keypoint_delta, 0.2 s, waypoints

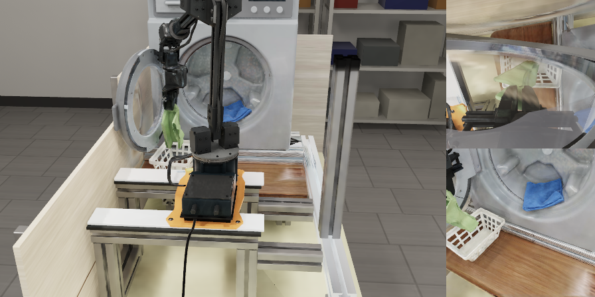R -127 382 1129, 0 100 -1, 22 1 97, 9. Camera 580, 0 40 91, 100 0 0

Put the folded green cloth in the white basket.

R500500500502500508498500491
